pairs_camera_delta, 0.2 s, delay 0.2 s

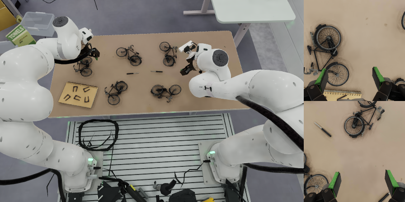R 207 -202 1088, -20 -8 98, 75 -65 10, 81. L -372 -251 1135, 6 26 96, 100 -2 -5, 81. Camera 1028, 0 -41 -91

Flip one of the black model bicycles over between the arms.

L: position x=-62 y=-46 z=+45 rotation rx=-9.7 ry=-7.1 rz=-10.8
